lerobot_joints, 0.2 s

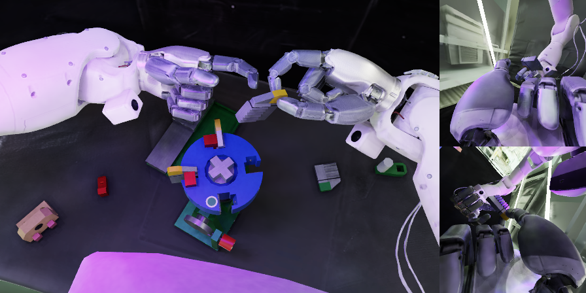R joints 62 -33 42 77 -64 41 24, 449 -10 377, -56 83 -3, -83 -56 -1, 6, tips -39 -86 193, -36 -98 193, -21 -75 99, -2 -79 92, 15 -87 82. L joints 100 -43 -27 76 7 53 15, 453 55 366, -54 -75 39, 48 -65 -58, 62, tips -55 63 200, -53 135 201, -20 75 102, 0 77 96, 19 83 84. Camera 187 3 796, 38 9 -92, 24 -97 0
{"right_j1.pos": 61.8, "right_j2.pos": -33.4, "right_j3.pos": 42.0, "right_j4.pos": 76.9, "right_j5.pos": -64.2, "right_j6.pos": 40.6, "right_j7.pos": 23.6, "right_grip.pos": 6, "right_thumb_x.pos": -39.2, "right_thumb_y.pos": -86.1, "right_thumb_z.pos": 193.2, "right_index_x.pos": -36.3, "right_index_y.pos": -97.8, "right_index_z.pos": 193.2, "right_middle_x.pos": -21.0, "right_middle_y.pos": -75.3, "right_middle_z.pos": 98.9, "right_ring_x.pos": -2.2, "right_ring_y.pos": -78.8, "right_ring_z.pos": 92.5, "right_little_x.pos": 14.8, "right_little_y.pos": -87.0, "right_little_z.pos": 81.6, "left_j1.pos": 100.4, "left_j2.pos": -42.9, "left_j3.pos": -27.4, "left_j4.pos": 75.9, "left_j5.pos": 6.7, "left_j6.pos": 53.1, "left_j7.pos": 14.8, "left_grip.pos": 64, "left_thumb_x.pos": -54.6, "left_thumb_y.pos": 62.6, "left_thumb_z.pos": 200.4, "left_index_x.pos": -53.4, "left_index_y.pos": 135.4, "left_index_z.pos": 201.1, "left_middle_x.pos": -19.7, "left_middle_y.pos": 74.7, "left_middle_z.pos": 102.0, "left_ring_x.pos": 0.4, "left_ring_y.pos": 76.5, "left_ring_z.pos": 95.6, "left_little_x.pos": 18.7, "left_little_y.pos": 83.1, "left_little_z.pos": 84.4}

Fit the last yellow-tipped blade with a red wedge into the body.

{"right_j1.pos": 62.2, "right_j2.pos": -35.6, "right_j3.pos": 41.6, "right_j4.pos": 77.9, "right_j5.pos": -67.0, "right_j6.pos": 41.0, "right_j7.pos": 24.3, "right_grip.pos": 0, "right_thumb_x.pos": -39.0, "right_thumb_y.pos": -86.2, "right_thumb_z.pos": 193.1, "right_index_x.pos": -36.1, "right_index_y.pos": -97.4, "right_index_z.pos": 193.0, "right_middle_x.pos": -21.0, "right_middle_y.pos": -75.3, "right_middle_z.pos": 98.9, "right_ring_x.pos": -2.2, "right_ring_y.pos": -78.8, "right_ring_z.pos": 92.5, "right_little_x.pos": 14.7, "right_little_y.pos": -87.1, "right_little_z.pos": 81.6, "left_j1.pos": 100.3, "left_j2.pos": -42.7, "left_j3.pos": -27.4, "left_j4.pos": 75.4, "left_j5.pos": 6.7, "left_j6.pos": 53.5, "left_j7.pos": 14.9, "left_grip.pos": 66, "left_thumb_x.pos": -54.5, "left_thumb_y.pos": 62.8, "left_thumb_z.pos": 200.4, "left_index_x.pos": -53.3, "left_index_y.pos": 135.1, "left_index_z.pos": 201.1, "left_middle_x.pos": -19.8, "left_middle_y.pos": 74.8, "left_middle_z.pos": 101.9, "left_ring_x.pos": 0.3, "left_ring_y.pos": 76.7, "left_ring_z.pos": 95.5, "left_little_x.pos": 18.7, "left_little_y.pos": 83.1, "left_little_z.pos": 84.4}
